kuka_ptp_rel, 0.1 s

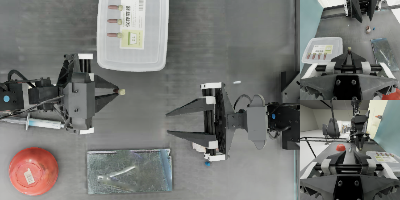R joints 3 7 69 1 -77 -1, -24 -92 169, -6 100 3, 100 6 1, 24. L joints 6 2 45 1 -11 8, 42 29 122, 8 -81 -59, -99 -1 -12, 7. Camera 16 12 859, 1 -8 -100, 0 -100 8

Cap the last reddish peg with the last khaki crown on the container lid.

R: PTP_REL {A1 -0.02, A2 -1.63, A3 2.56, A4 -0.02, A5 -1.07, A6 0.01}
R: GRIP(24.0)
L: PTP_REL {A1 2.44, A2 1.31, A3 -6.68, A4 -2.52, A5 13.53, A6 4.44}
L: GRIP(0.0)
